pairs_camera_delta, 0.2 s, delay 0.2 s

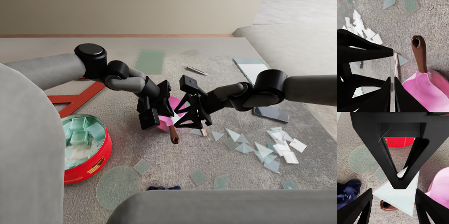R 28 18 504, -81 41 42, 0 -72 69, 53. L 7 5 501, 58 56 59, -81 40 42, 4. Base. Camera 603, 0 -70 -72

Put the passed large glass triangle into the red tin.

R: position x=-2 y=+0 z=-2 rotation rx=+0.1 ry=-0.4 rz=+0.1 grip=+17 | L: position x=+0 y=+0 z=+0 grip=-4 | base forward=+0 left=+0 turn_left=+0.0
